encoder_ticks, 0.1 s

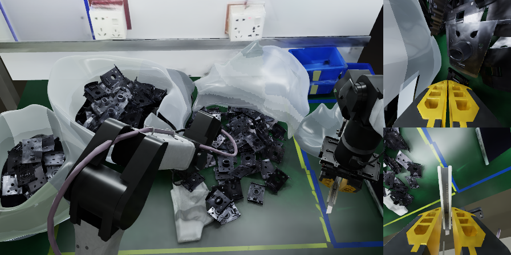R joints -3 84 75 -81 1 25, 242 -242 160, 0 -1 -100, -46 -89 1, 15. L joints -30 117 67 -13 -33 23, 429 86 15, 61 28 -74, -49 -60 -63, 0. Camera -132 55 776, 65 -2 -76, -4 -100 0
2017,3003,2896,1126,2055,2330,15,1702,3384,2816,1900,1678,2311,0

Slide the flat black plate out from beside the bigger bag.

2017,3003,2896,1126,2055,2330,0,1702,3385,2811,1892,1673,2309,0
